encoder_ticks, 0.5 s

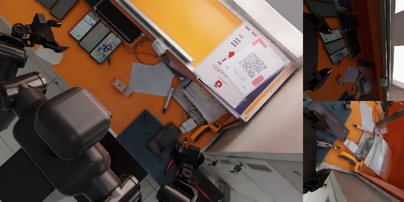R joints 44 -36 -14 -135 -23 48 18, 306 -301 49, 58 30 -76, 46 -89 0, 107. L joints 45 12 54 -140 9 44 -65, 249 430 180, 73 -32 -61, -39 -92 3, 107. Camera 173 -193 1317, 13 13 -98, 72 -69 0
2549,1635,1885,513,1790,2590,2253,107,2560,2183,2666,454,2149,2547,1313,107

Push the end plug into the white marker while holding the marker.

2581,1645,1908,569,1827,2441,2278,83,2560,2183,2666,454,2149,2547,1313,107
